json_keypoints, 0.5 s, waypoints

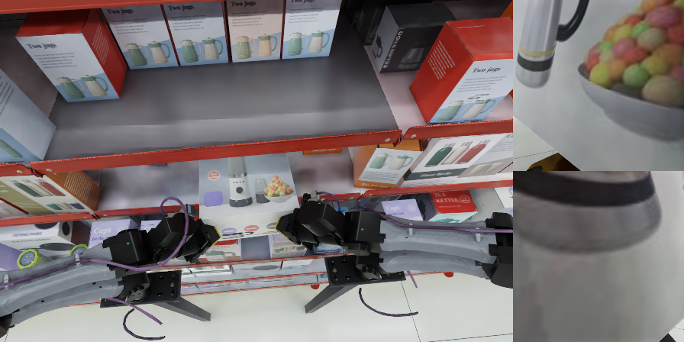R 109 -79 89, 37 65 -66, -34 -57 -75, 0. L 101 94 82, 34 -63 -70, 32 -62 71, 0. Camera -155 -6 840, 51 -3 -86, -8 -100 -2
{"right": {"points": [64.2, -156.8, 168.8, 112.3, -73.3, 96.6, 105.5, -84.8, 81.7]}, "left": {"points": [59.8, 169.3, 166.3, 103.7, 87.7, 89.4, 97.3, 100.2, 75.1]}}

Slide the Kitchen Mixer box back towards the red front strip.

{"right": {"points": [103.6, -154.0, 167.4, 179.2, -76.0, 115.4, 174.4, -85.4, 98.3]}, "left": {"points": [102.4, 162.4, 168.7, 176.7, 83.8, 115.9, 172.1, 93.4, 98.9]}}
